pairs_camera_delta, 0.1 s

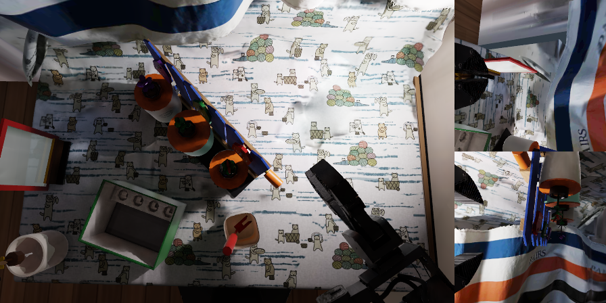R 148 31 462, -56 -79 24, -16 -19 -97, 64. L -394 188 442, -8 -83 55, 100 -10 -1, 5. Camera 691, -1 -15 -99

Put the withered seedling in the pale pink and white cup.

R: rotation rx=+0.0 ry=-0.1 rz=+0.0 grip=-1 | L: position x=-24 y=+10 z=+11 rotation rx=-0.1 ry=-1.0 rz=-6.6 grip=-5
